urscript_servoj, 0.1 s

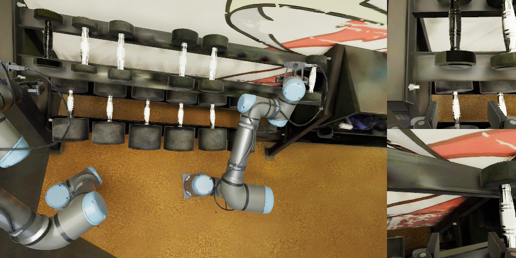R joints -102 -83 -68 -72 63 -16, 474 -744 736, 56 -58 -60, -30 -81 51, 57. L joints -59 -67 -62 -106 70 28, 381 345 764, 65 -5 -76, -7 -100 0, 59. Camera -2 -9 1530, 26 -25 -93, -8 -97 24
servoj([-1.7730, -1.4523, -1.1910, -1.2634, 1.1079, -0.2863]) # right
rq_move(88) # right
servoj([-1.0384, -1.1677, -1.0877, -1.8551, 1.2177, 0.4819]) # left
rq_move(84) # left

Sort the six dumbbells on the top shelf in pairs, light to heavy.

servoj([-1.9000, -1.5162, -1.2083, -1.1165, 1.0826, -0.4395]) # right
rq_move(85) # right
rq_move(87) # left
